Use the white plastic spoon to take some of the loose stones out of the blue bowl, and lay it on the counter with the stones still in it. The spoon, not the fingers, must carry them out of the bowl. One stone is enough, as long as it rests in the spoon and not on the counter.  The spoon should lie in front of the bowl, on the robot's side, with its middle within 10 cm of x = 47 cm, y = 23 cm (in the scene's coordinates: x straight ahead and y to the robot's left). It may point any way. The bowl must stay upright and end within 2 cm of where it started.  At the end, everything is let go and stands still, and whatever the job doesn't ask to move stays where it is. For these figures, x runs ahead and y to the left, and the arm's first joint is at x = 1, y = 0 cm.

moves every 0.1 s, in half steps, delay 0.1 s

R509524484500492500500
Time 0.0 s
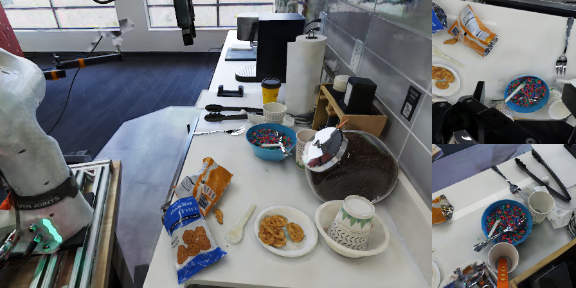C534 R480542423510599497501503600088e371470361

R518548468501482502500
R527568453501474502500
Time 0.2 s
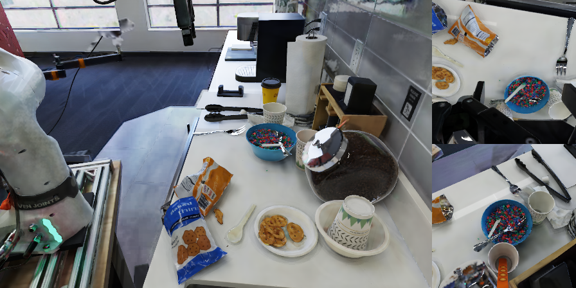C534 R480544421509600497499503600088e371470361

R525558459501478502500
R527562458500478500500
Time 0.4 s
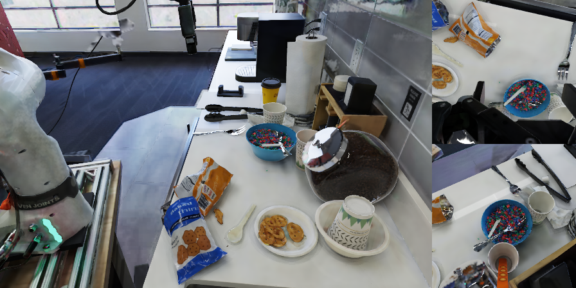C534 R482549418508600498493503600088e372470361

R527564458502474499500
R531572452502470499500
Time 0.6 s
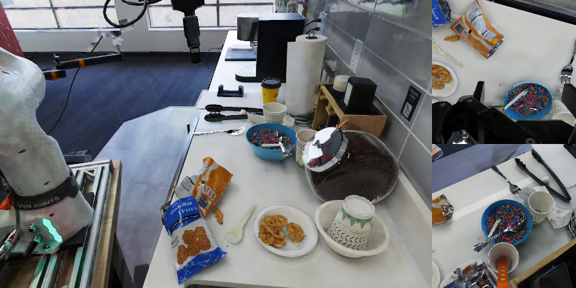C534 R484554415507600499488502599088e373469361

R524558461499476498500
R525560459499476498500
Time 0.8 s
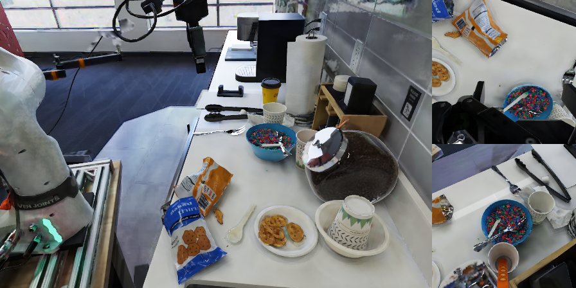C534 R486559411507600499482502598088e375469361

R525562459499474498500
R529572453500470500500
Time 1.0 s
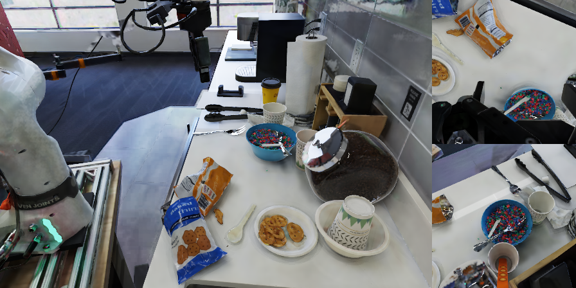C534 R487563409507600499477502597088e377468360

R524556461500476500500
R526560460500474500500
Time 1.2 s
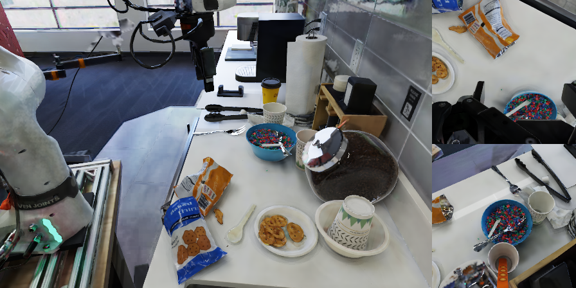C534 R489568405506600500471502596088e379468360

R528562460499472498500
R531572452499470498500
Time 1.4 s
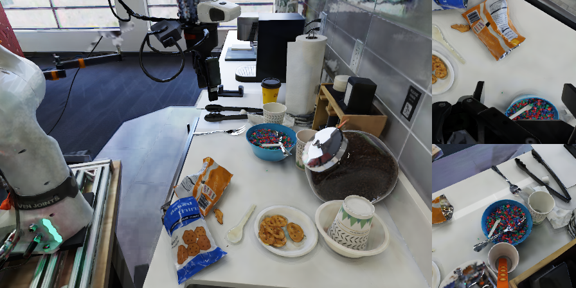C534 R491572403505600500465502594088e382467360

R524558461499476498500
R526560460500476500500
